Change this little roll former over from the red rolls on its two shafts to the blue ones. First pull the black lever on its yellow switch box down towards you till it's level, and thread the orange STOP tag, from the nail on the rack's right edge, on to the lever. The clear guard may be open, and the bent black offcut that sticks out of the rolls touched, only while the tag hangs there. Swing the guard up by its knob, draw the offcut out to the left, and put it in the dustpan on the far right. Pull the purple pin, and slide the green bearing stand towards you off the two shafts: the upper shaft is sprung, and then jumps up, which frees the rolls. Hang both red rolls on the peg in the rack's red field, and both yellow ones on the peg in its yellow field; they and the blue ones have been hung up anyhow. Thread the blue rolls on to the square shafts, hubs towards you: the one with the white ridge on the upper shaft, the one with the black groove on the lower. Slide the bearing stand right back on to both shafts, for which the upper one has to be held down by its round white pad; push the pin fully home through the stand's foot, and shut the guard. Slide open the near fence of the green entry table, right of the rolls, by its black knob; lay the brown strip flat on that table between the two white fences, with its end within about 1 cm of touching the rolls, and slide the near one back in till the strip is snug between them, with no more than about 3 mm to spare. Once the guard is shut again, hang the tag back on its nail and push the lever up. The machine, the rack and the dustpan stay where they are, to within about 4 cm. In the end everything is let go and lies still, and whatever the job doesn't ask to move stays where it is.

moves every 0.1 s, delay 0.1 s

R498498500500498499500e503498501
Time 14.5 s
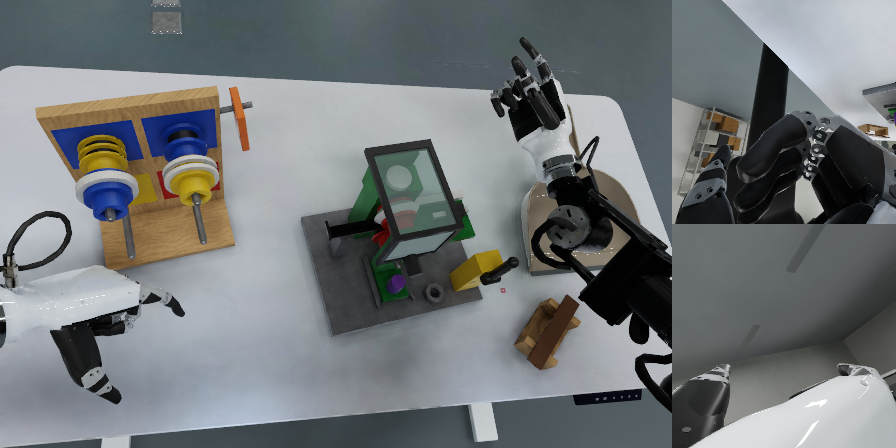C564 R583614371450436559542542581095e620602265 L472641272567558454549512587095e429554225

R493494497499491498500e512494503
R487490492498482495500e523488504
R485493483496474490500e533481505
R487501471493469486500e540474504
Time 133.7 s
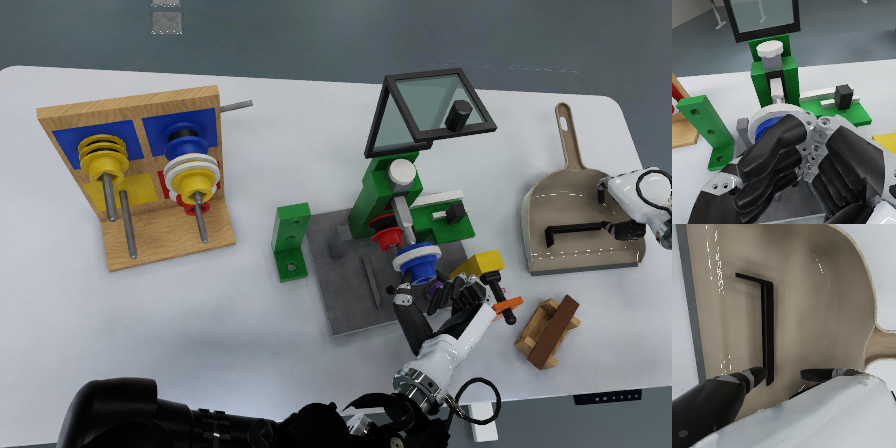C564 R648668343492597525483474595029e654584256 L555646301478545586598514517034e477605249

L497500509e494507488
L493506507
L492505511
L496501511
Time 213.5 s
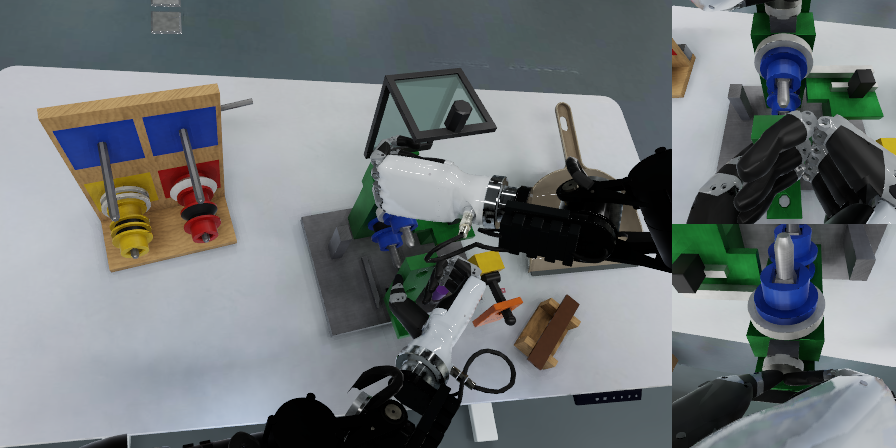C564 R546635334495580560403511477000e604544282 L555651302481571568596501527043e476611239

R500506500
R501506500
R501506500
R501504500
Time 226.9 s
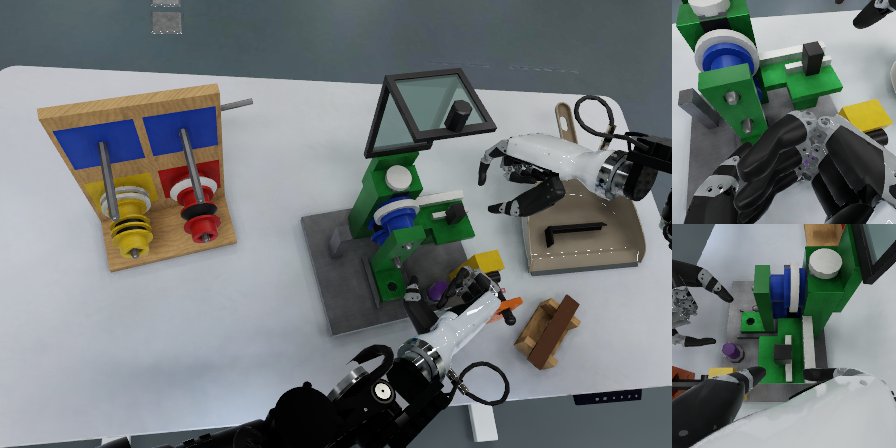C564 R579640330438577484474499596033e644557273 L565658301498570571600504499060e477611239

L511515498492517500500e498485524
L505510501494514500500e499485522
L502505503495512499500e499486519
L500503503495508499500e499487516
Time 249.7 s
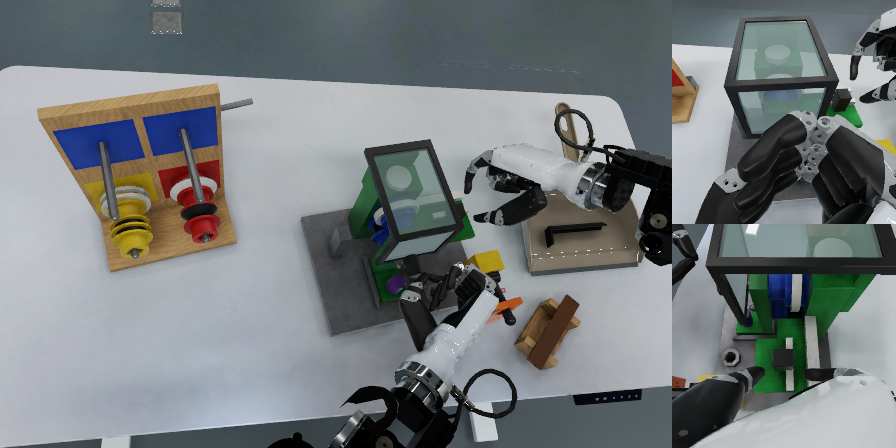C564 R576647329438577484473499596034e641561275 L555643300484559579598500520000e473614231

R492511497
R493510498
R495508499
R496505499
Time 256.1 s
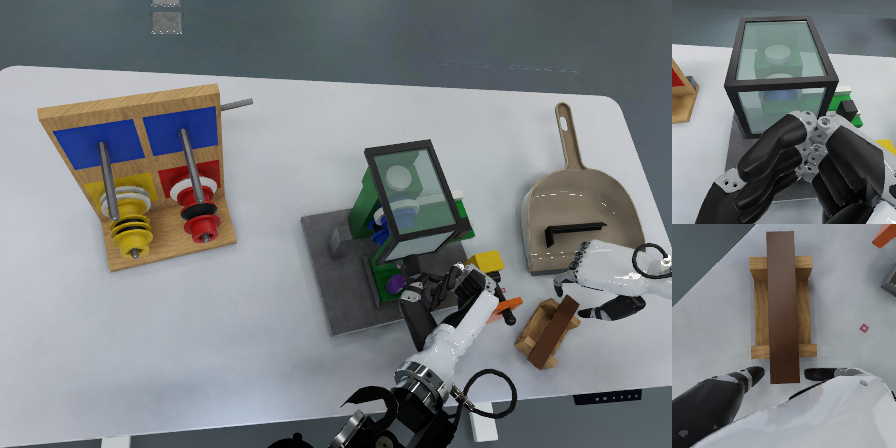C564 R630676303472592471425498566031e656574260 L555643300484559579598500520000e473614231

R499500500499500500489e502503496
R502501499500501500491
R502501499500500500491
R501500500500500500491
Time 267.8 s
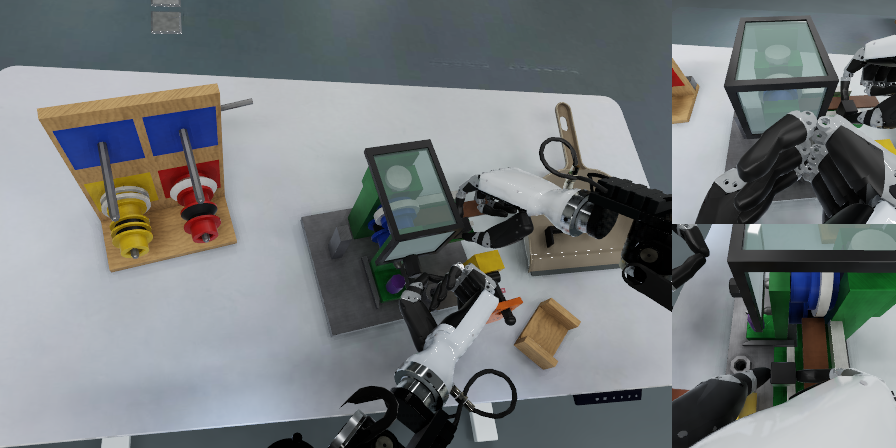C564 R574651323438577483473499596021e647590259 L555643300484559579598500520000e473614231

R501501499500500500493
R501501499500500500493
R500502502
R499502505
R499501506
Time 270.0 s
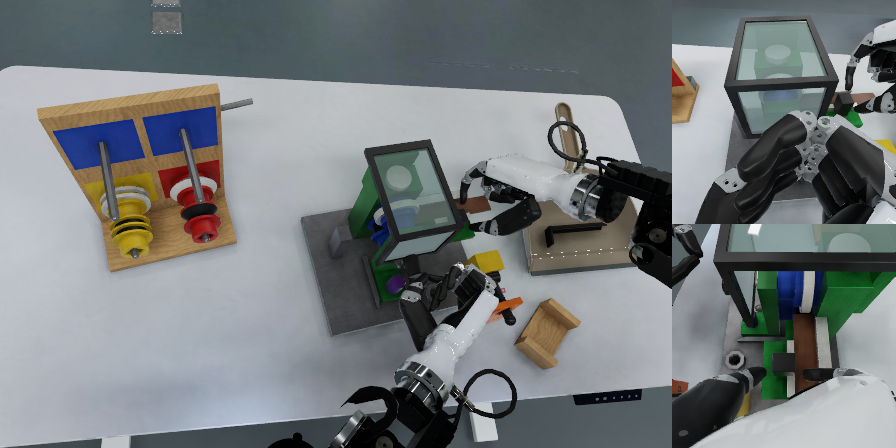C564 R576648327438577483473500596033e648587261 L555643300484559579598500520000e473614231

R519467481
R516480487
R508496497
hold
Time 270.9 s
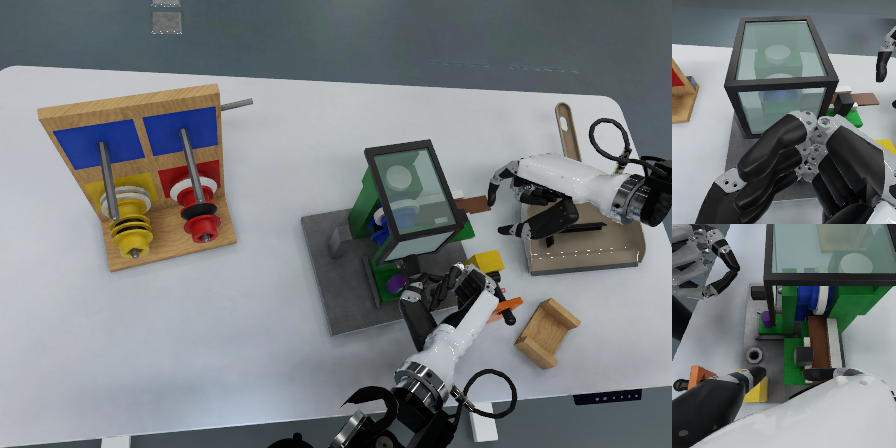C564 R581639322437576482473500596033e655584256 L555643300484559579598500520000e473614231

R512516484493501513500e505518476
R519520479491503515500e506521470
R525522475490505515500e506521464
R531522471491506515500e505518461
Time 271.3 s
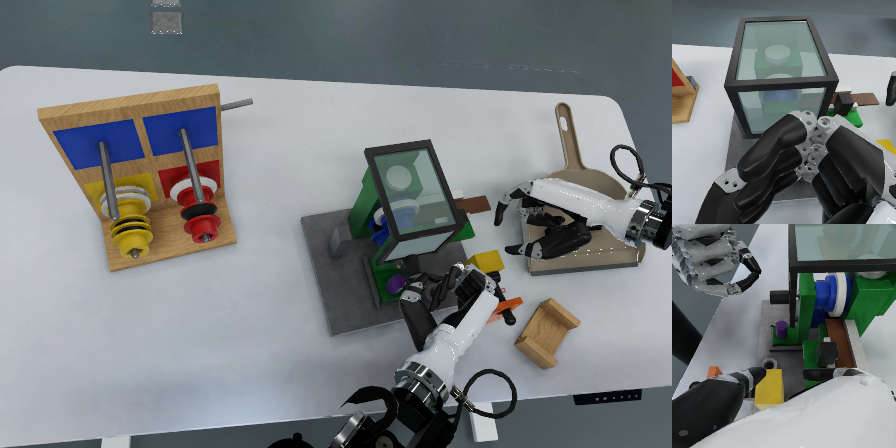C564 R586644315423560477474503597033e657590246 L555643300484559579598500520000e473614231

R534520468492507515500e505514459
R536518467493507513500e504510461
R534514469494507510500e503506465
R528510475495506507500e502503473
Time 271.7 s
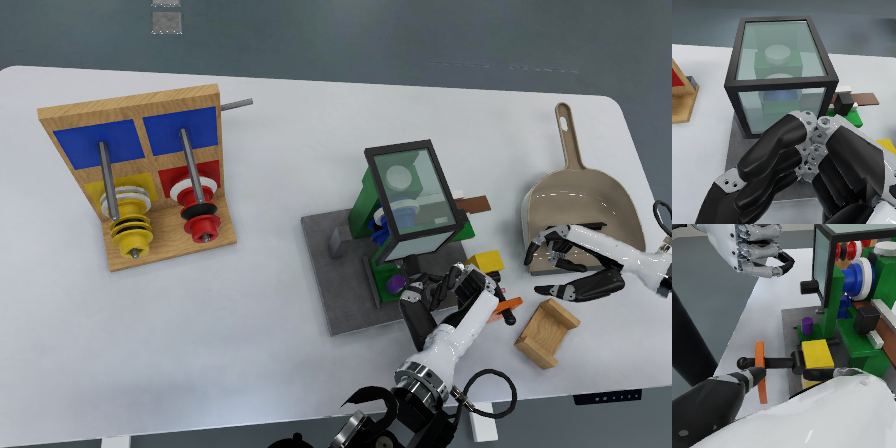C564 R600650303411541480481508598033e659595231 L555643300484559579598500520000e473614231

R517507484497503504500e501502484
R507504493e500501494
R501501499
hold
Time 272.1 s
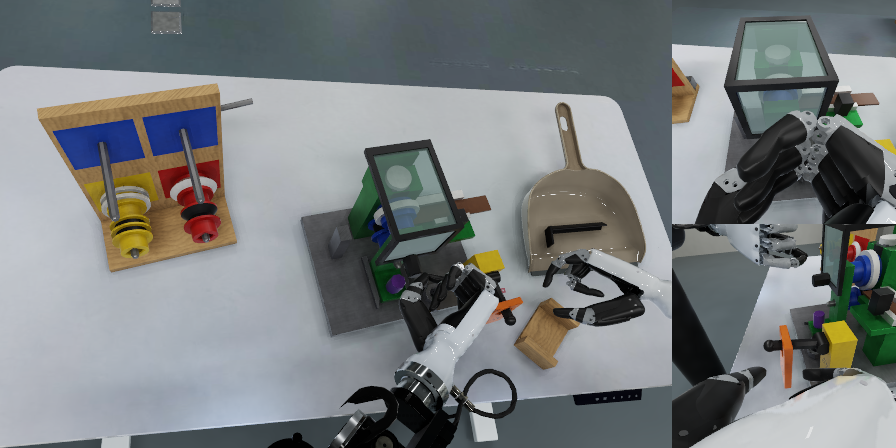C564 R606652298408536482484510598033e659596225 L555643300484559579598500520000e473614231

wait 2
R495509499
R490517498
R486521497
R485520498499500500500
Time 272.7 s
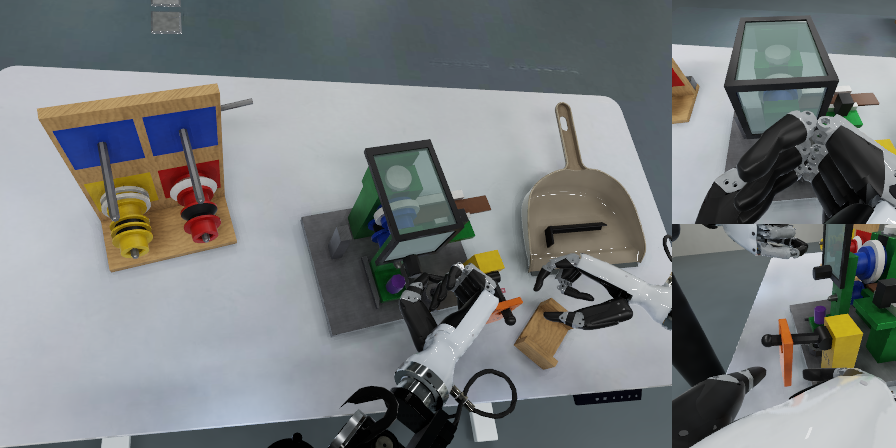C564 R603657297409536482485510598033e657598225 L555643300484559579598500520000e473614231

R485520497
R486520498
R485514498
R485507498
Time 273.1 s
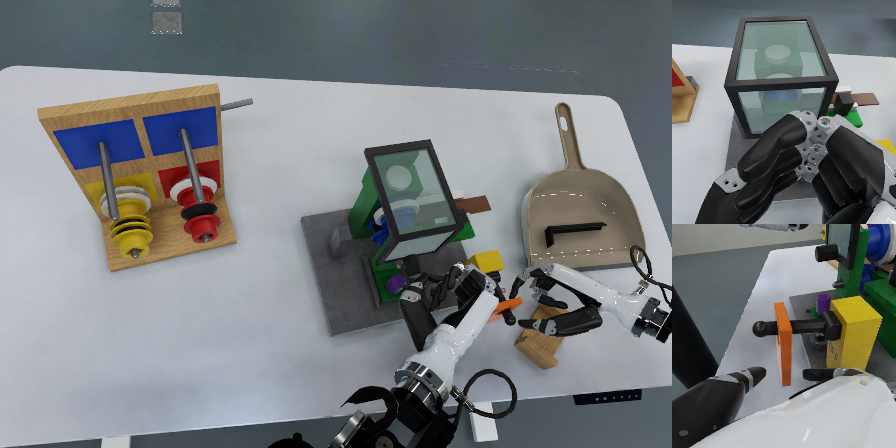C564 R598665296409536482485511598033e653603226 L555643300484559579598500520000e473614231

R487504497
R487504497
R491503497
R493502498
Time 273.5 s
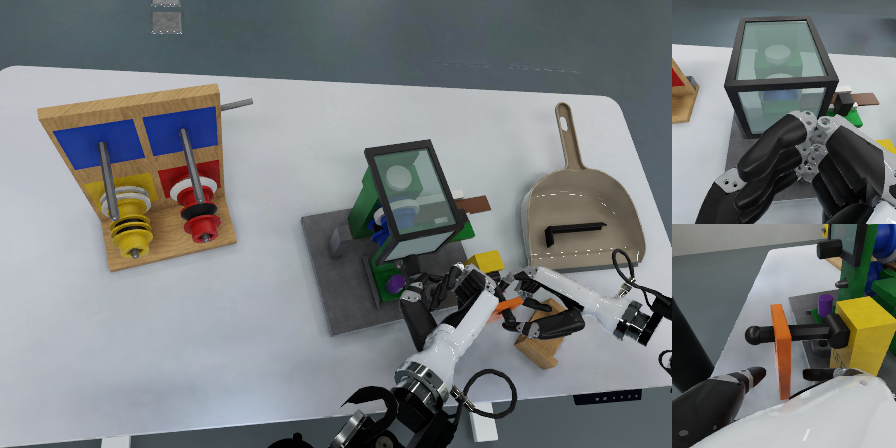C564 R593667295409536482485511598033e651605226 L555643300484559579598500520000e473614231

R497501499500500499465
R498500499500500500465
R499500499500499500492
R500500500500500500495
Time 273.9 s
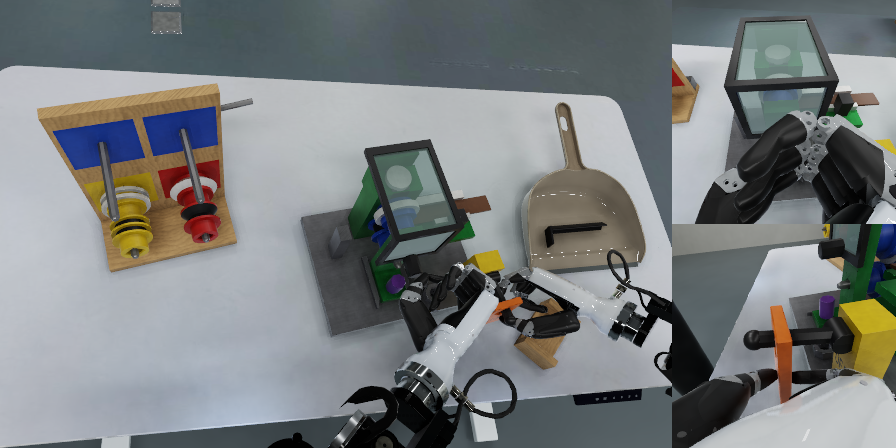C564 R592667295409536482485511598009e651605226 L555643300484559579598500520000e473614231

R500500500500500500495
R500500500500500500495
R501496498500495500495
R502493496500490500495
R504495495501493499495
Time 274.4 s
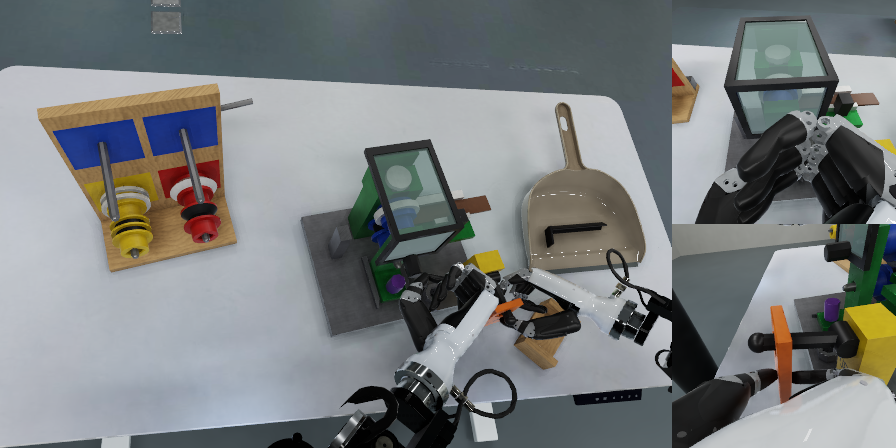C564 R592666294410536477480511597009e651604227 L555643300484559579598500520000e473614231

R505497494
R504498488
R504498488
R504499489
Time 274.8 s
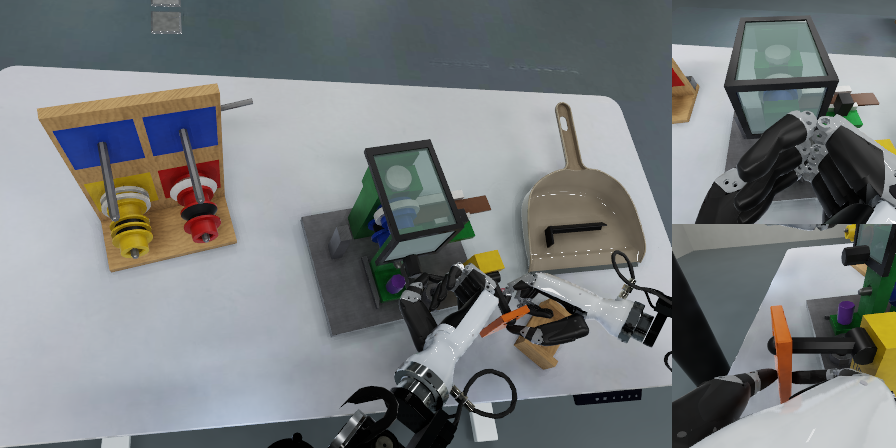C564 R593665290411537474476511596009e653602226 L555643300484559579598500520000e473614231

R503499494e506494498
R503499495e506494499
R503499494
R503499493
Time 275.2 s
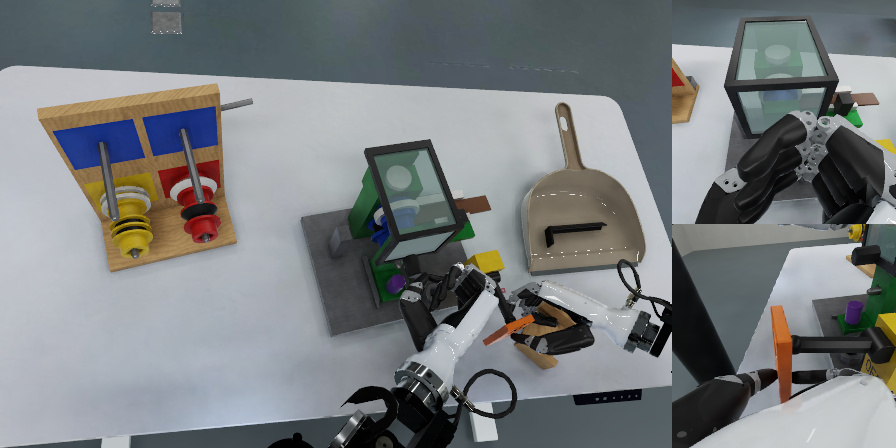C564 R594664287411537474476511596009e655601224 L555643300484559579598500520000e473614231

R503499493
R503499494
R502499496
R501499499
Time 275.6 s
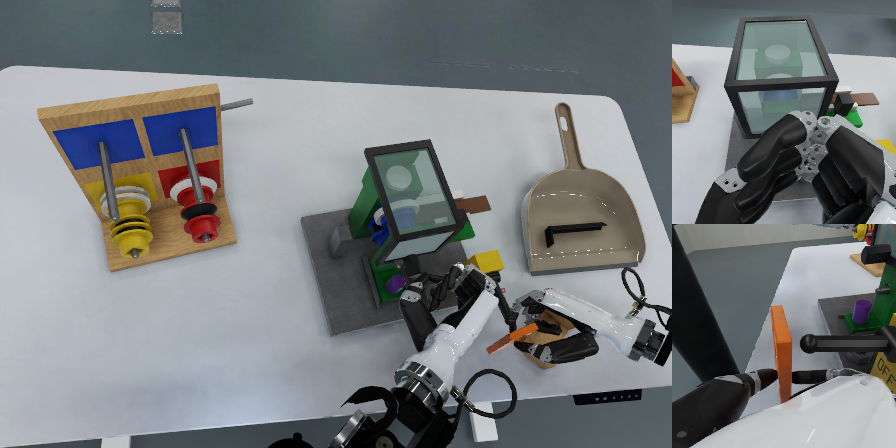C564 R595664285411537474476511596009e656600222 L555643300484559579598500520000e473614231

hold
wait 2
L501497500502501501500e498499502
L502488500508507504500e491494508
L503475499517514508500e481487516
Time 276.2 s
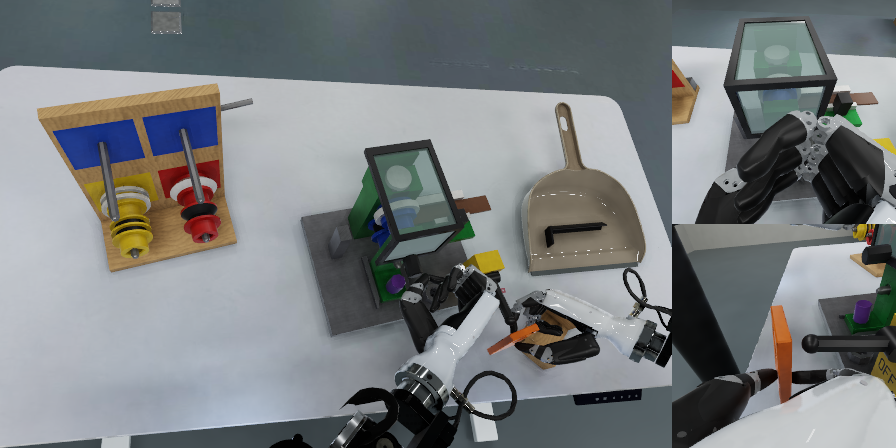C564 R595664285411537474476511596009e657599222 L555642299485557581598501518000e472613232

L503466495524520512500e473479522
L502463488528525516500e467470526
L498466480531528519500e463461528
L491472472531530521500e461453527
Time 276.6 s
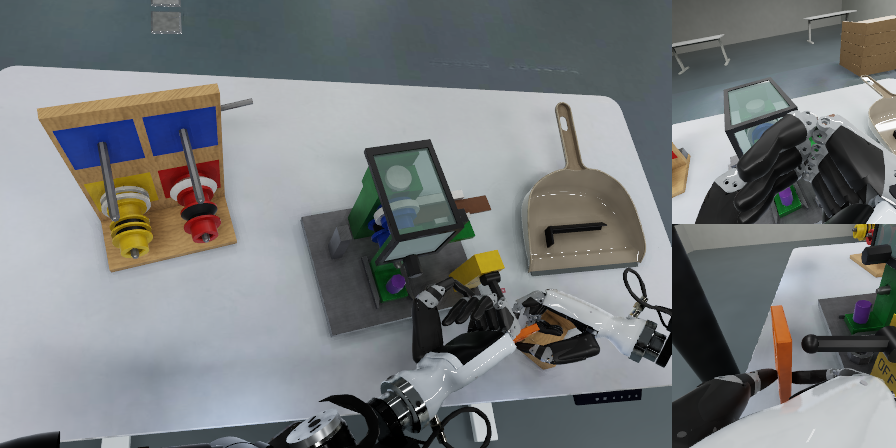C564 R595664285411537474476511596009e657599222 L558629293507524597597519488000e461604240

L483480466530530523500e461445522
L475487464528529524500e464441516
L468493465525526524500e468439508
L462497469522523523500e472441500
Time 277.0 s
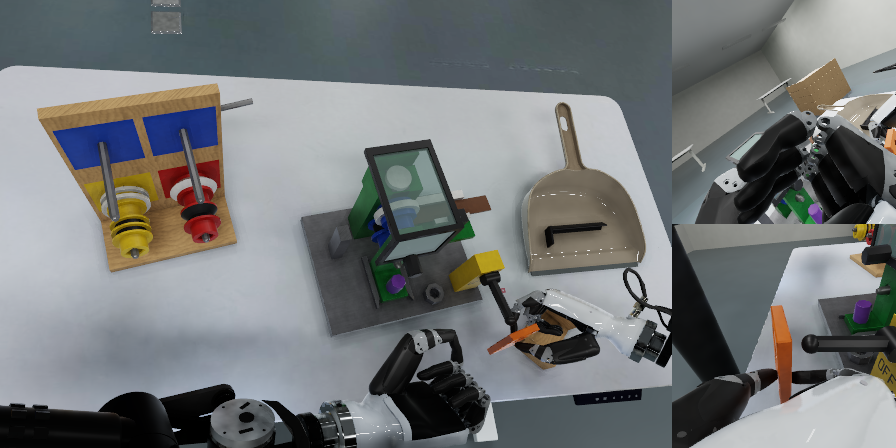C564 R595664285411537474476511596009e657599222 L552623275549494587573558463000e447583248

L461499474518519521500e476445493
L463498480515514518500e481452489
L469497484512511514500e486461487
L477497490509507510500e490472488
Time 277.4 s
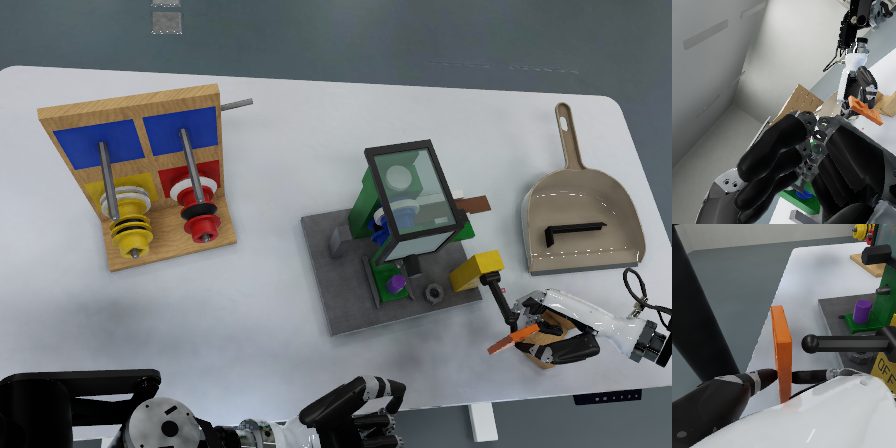C564 R595664285411537474476511596009e657599222 L538624262572493569542583464000e438564246

L486498496506503506500e494483492
L494498500503501502500e498492497
L499498501
hold
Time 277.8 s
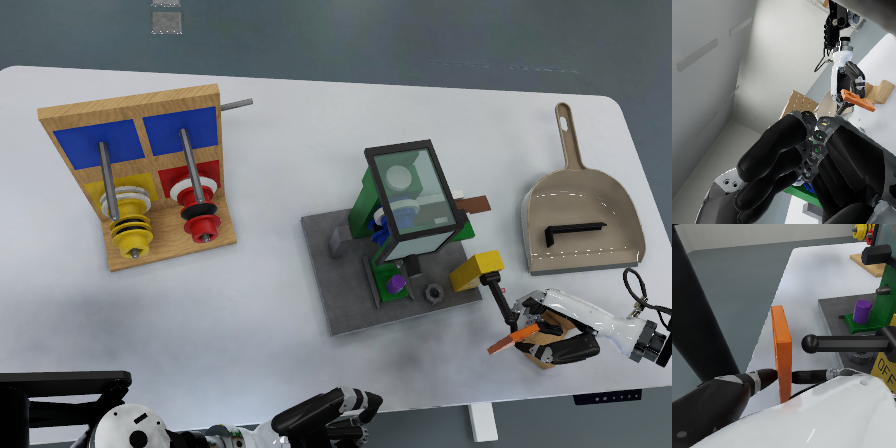C564 R595664285411537474476511596009e657599222 L533624260576494565534588468000e436557243

hold
hold
L502503500501501502500e502501504
L509513501503504506500e509506514
L518524501507508510500e518513526
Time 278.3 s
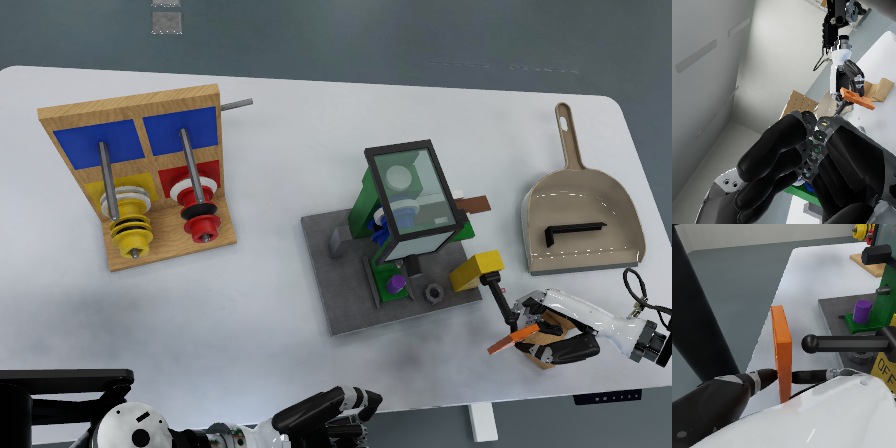C564 R595664285411537474476511596009e657599222 L533625260577496564531590468000e437558245

L526531502511511513500e528518535
L532531502514513513500e536519538
L536526502517515512500e541519536
L536520501518514510500e541517531
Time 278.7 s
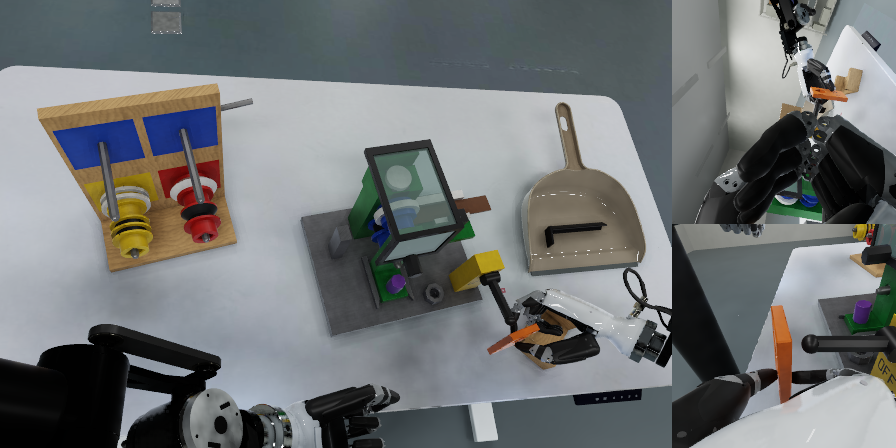C564 R595664285411537474476511596009e657599222 L541636262584501554512597479000e446563256

L532513500515511506500e536513523
L522506499509507503500e524508514
L510502498504503501500e511503506
L503500500
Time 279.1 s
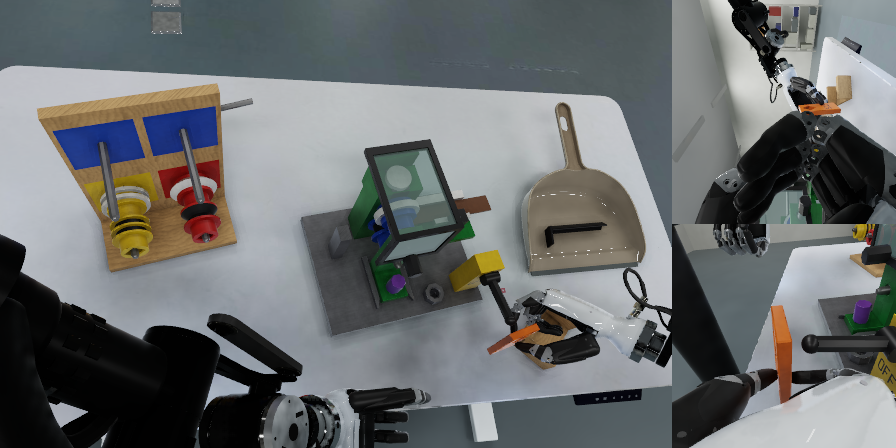C564 R595664285411537474476511596009e657599222 L552642262591501541500600499000e459568265

hold
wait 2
R506482486500500502495
R512464472501499503495
R500475469
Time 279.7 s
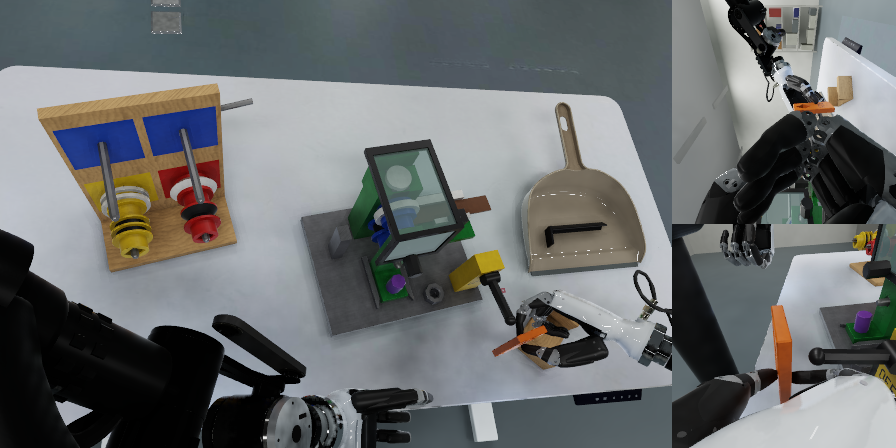C564 R596658282410535474476509597009e659597219 L553642262591500541500600500000e460568265

R482490473500498499495
R472493476
R481496485
R478497490501500501495
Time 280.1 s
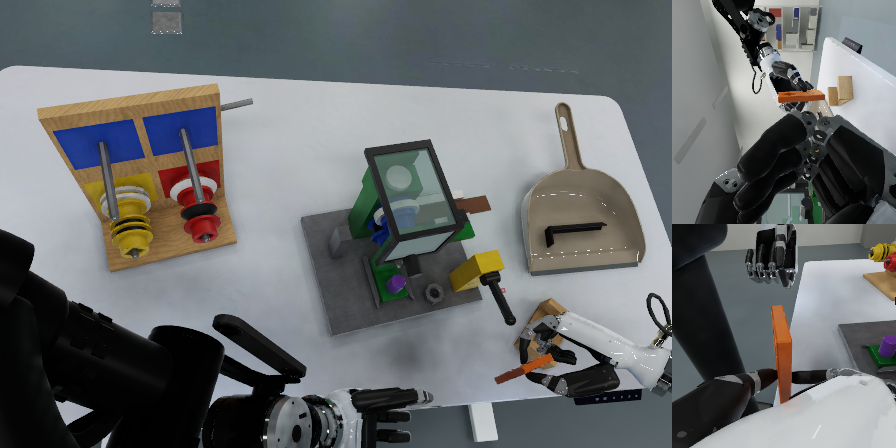C564 R590652272410535473474508596009e662592211 L553642263591500541500600500000e460568265

R470497492
R465495490501501501495
R475495493
R480493496502502501495
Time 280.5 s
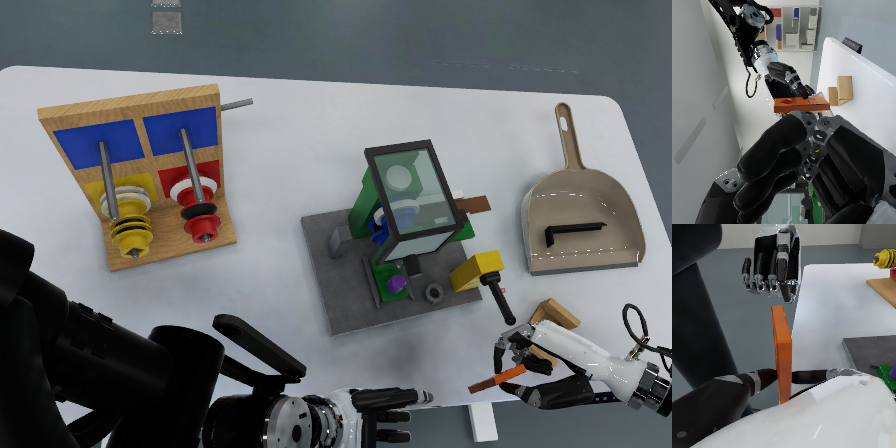C564 R579651269410536474475506597009e659594208 L553642263591500541500600500000e460568265

R482492499503503501495
R482492498
R486494499501502501495
R488495500
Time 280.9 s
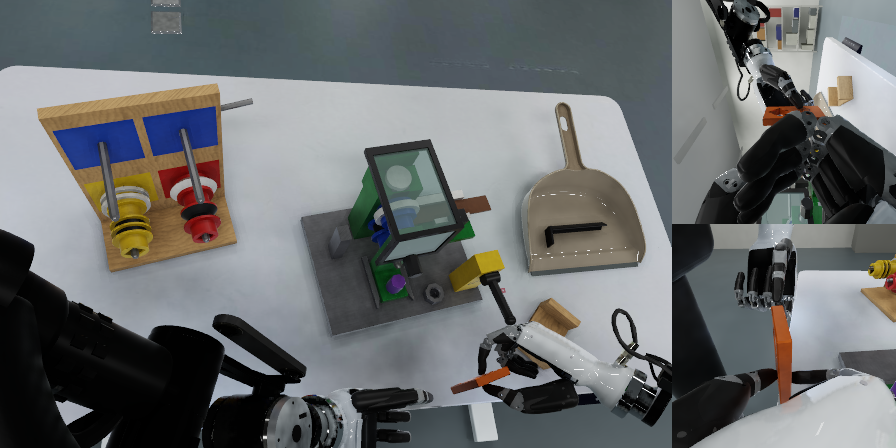C564 R573648268409536478478503598009e657596206 L553642263591500541500600500000e460568265

R490496499
R492496499501501500495
R493496500
R492497499
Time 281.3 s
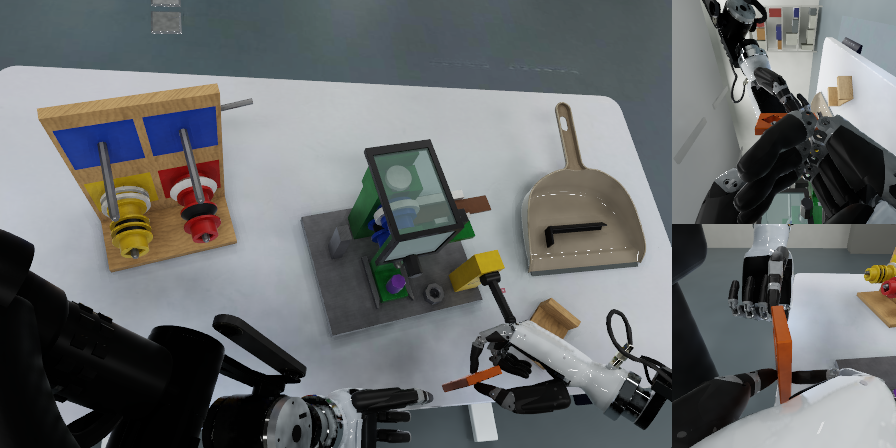C564 R569646268409536480480502598009e655598205 L553642263591500541500600500000e460568265

R492497499501501501495
R494498500
R497500499
hold
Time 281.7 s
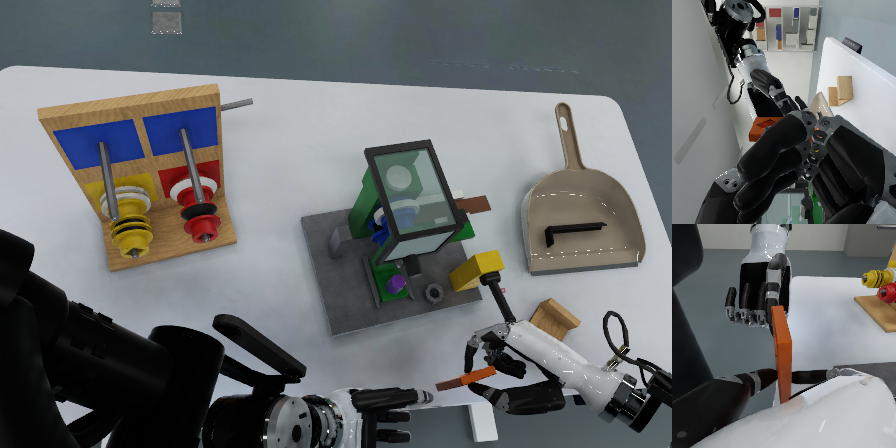C564 R567645268408536482481500598009e654599205 L553642263591500541500600500000e460568265

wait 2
L502500501500500500540
L504500502500501500540
L505500502500501500540
L505500503500500500540
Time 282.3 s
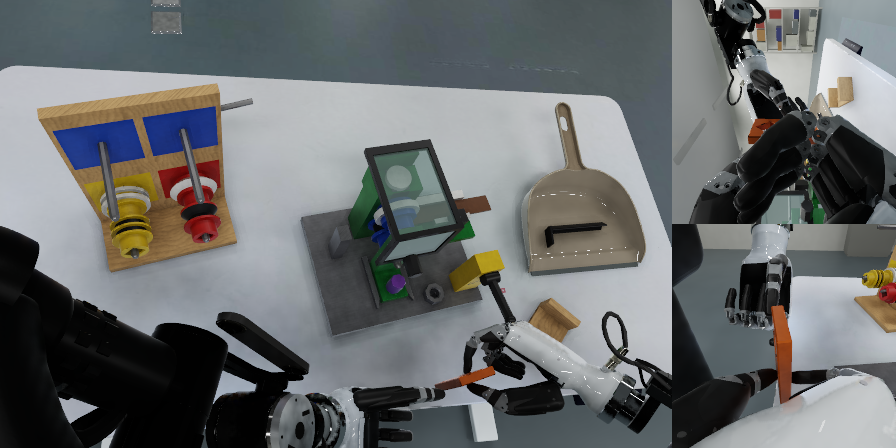C564 R567645268408536482481501598009e654599205 L554643263592500540500600500038e461568266

L505501502500500500540
L505501502501500500532
L504500502500500500517
L504500502500500500507
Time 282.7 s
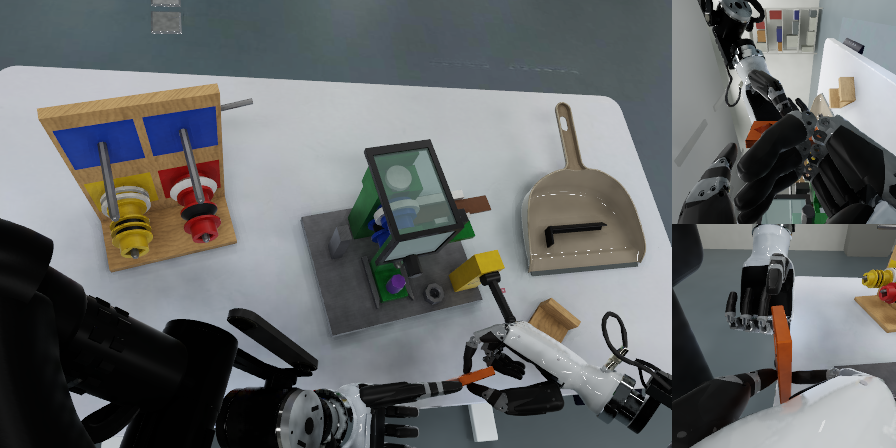C564 R567645268408535482481501598009e654599205 L556643264592500540500600501088e462569267

L508500504
L512500506
L509500503
L508500502
